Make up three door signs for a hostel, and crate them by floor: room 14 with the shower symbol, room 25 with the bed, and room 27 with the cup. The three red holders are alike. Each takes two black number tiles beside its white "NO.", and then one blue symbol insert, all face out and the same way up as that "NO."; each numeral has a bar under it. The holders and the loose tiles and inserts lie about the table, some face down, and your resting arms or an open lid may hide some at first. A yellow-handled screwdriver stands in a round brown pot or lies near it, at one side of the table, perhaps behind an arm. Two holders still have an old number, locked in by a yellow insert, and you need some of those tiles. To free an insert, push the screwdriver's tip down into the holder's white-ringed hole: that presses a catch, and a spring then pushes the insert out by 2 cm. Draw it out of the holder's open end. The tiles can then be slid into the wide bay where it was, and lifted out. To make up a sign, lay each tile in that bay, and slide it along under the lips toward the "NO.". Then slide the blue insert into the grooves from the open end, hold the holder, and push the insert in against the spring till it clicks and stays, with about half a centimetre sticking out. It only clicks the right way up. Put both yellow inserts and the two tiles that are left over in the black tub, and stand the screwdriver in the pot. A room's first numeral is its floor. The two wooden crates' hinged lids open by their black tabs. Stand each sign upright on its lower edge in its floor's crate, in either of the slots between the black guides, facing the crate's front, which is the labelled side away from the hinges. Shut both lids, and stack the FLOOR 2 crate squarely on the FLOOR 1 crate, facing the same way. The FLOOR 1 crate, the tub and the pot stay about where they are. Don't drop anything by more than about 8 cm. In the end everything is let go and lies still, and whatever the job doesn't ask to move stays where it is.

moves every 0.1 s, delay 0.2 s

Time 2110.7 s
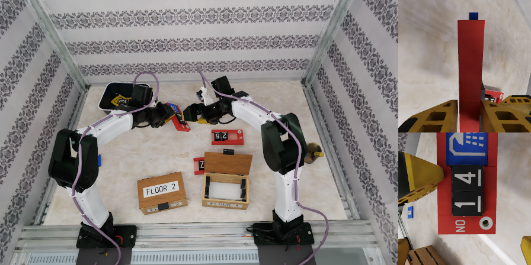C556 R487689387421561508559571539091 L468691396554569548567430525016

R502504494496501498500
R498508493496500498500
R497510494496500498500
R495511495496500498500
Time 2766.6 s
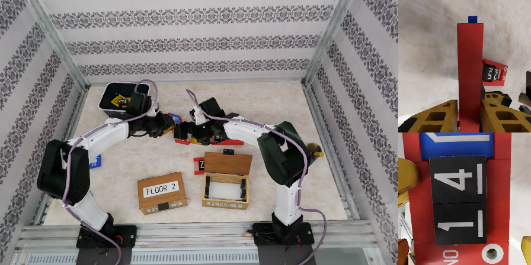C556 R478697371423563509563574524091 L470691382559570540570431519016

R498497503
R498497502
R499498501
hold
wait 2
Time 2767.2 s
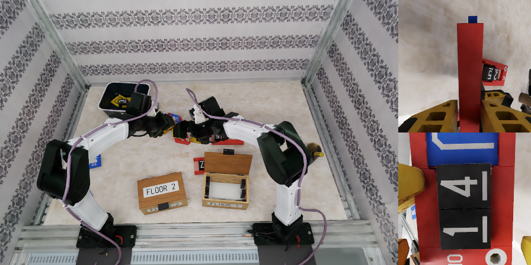C556 R478696372422562509562574525091 L470691382559570540570431519016

R511497495497498498500
R522493490496497497500
R533485487496496497500
R542477484496496498500
R543467483498496500500
R547466483500496500500 L494498494497500500490
R548473482501495501500 L488496488495500501490
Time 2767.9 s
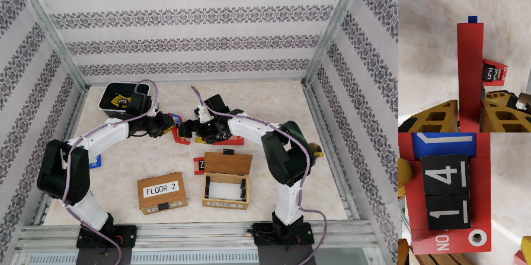C556 R486694371423564506564574523091 L470691382559570540570431520016

R551481481500494500500 L483494482493500502490
R538489480499494500500 L486496485494501502490
R538495477498494500500 L488488482495501501490
R540499477498494500500 L491479478495501501490
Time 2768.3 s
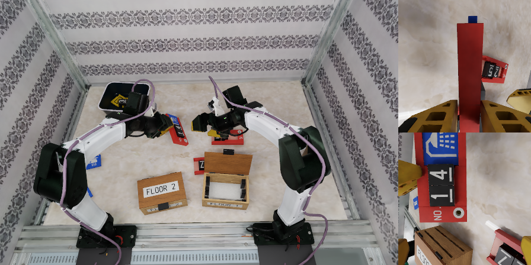C556 R498687373423563508563574526091 L467689380557572539570432523016

R547499476498495501500 L490468475495500501490
R539498479498496501500 L493471482497500501490
R537498476497496501500 L501467486
R537498475497495501500 L509465488
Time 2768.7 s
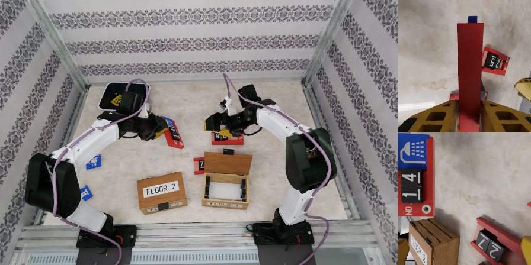C556 R510687373423563508563573527091 L464683373556574536571434526016

R542498474496495501500 L514460486498499501490
R537497476496496501500 L513464488
R535496476496495502500 L513463487
R534496477496495502500 L511464486499497501490
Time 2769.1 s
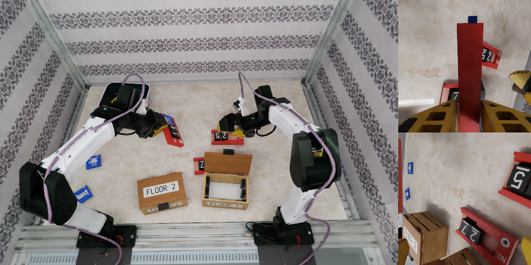C556 R522688373423564508563573528091 L466673370556575536571434526016

R538495479496495503500 L514460485499497501490
R531497481496496503500 L511466487499497501490
R530499481494496503500 L512466486500498501490
R530500480493496503500 L514468483501500502490
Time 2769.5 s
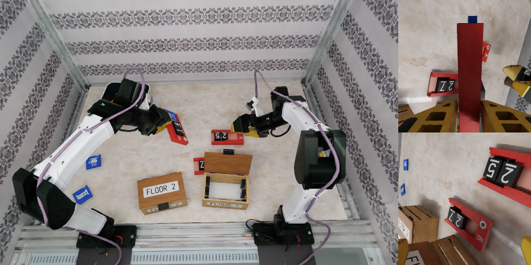C556 R536688372424564509564571530091 L471661365556574537571434525016

R535498481493497504500 L519466480502501503490
R530498481493498504500 L516469484
R530498482492498504500 L513475487503504503490
R530498485492499504500 L510483489503508506490
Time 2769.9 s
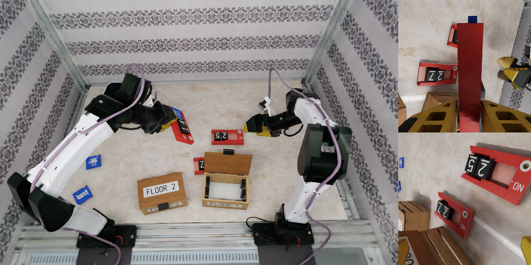C556 R548689373424565509564571530091 L478651359557573537572433521016

R535499488492500504500 L512486488504512508490
R527499485492501504500 L512492492503511507490
R522499484492500503500 L516496491505515510490
R519499485492501503500 L519498488506519512490
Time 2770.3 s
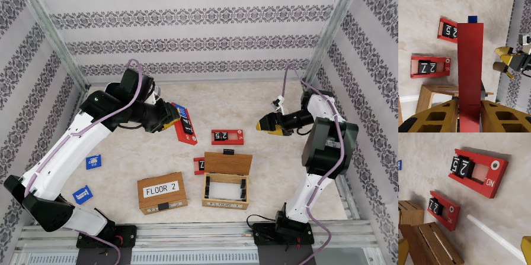C556 R560690376424564512564571529091 L481643354559573535574434512016

R512499485491500503500 L525496484508523513490
R506499483491500503500 L527495482509525513490
R499498480490499503500 L526500481510526514490
R496497480491499503500 L525505481510526515490
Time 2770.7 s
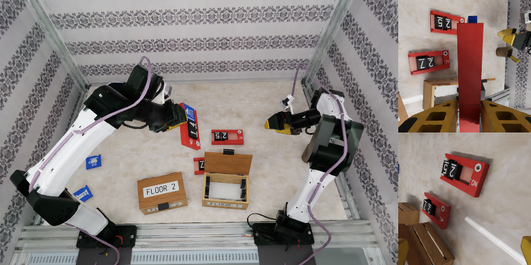C556 R565690377424564514565571529091 L487640349559575529580440493016

R496497481491499503500 L524511481510526515490
R496497481491499503500 L524513481510527515490
R495497482491499503500 L524515482511527514490
R496497484492499503500 L525515482511527513490
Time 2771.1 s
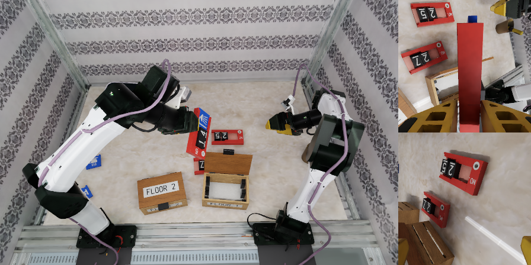C556 R565690376424564513564571528091 L495640341558579520580450467016

R496498487493500503500 L525518483512527513490
R498498491495500502500 L525519483512527512490
R499499494497500501500 L524522484512528512490
R500500497 L524523485512528512490
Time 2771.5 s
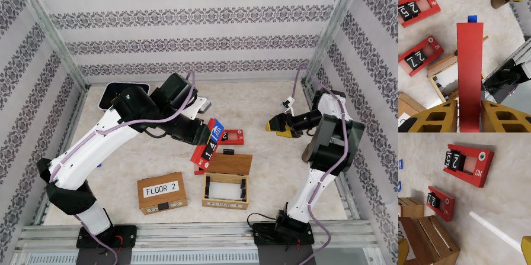C556 R564690373422563508562574525091 L503643334555582513572461442016

L523525486512528511490
L522526486512528511490
L521528486511528511490
L521531487511529511490
